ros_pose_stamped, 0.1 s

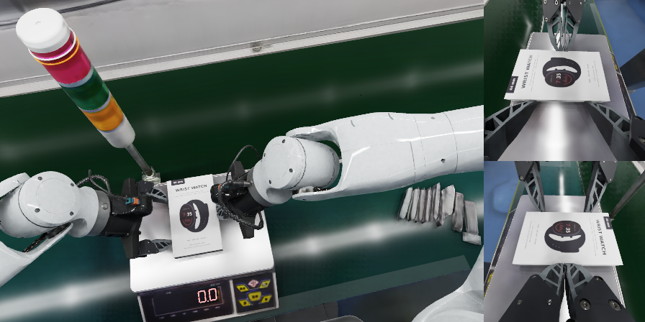R 293 16 128, 5 55 -83, 100 -5 3, 0. L 297 131 126, 0 -57 -82, -100 3 -3, 79. Camera 106 11 782, 41 -8 -91, -20 -98 0
right_pose: {position: {x: 0.2931, y: 0.0164, z: 0.1283}, orientation: {x: -0.690, y: -0.663, z: -0.219, w: 0.189}}
right_gripper: {position: 0.0000}
left_pose: {position: {x: 0.2971, y: 0.1311, z: 0.1257}, orientation: {x: 0.662, y: -0.689, z: 0.215, w: 0.204}}
left_gripper: {position: 0.0788}

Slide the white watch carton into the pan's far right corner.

right_pose: {position: {x: 0.2905, y: 0.0074, z: 0.1322}, orientation: {x: -0.686, y: -0.665, z: -0.222, w: 0.194}}
left_pose: {position: {x: 0.2940, y: 0.1123, z: 0.1294}, orientation: {x: 0.656, y: -0.692, z: 0.218, w: 0.210}}
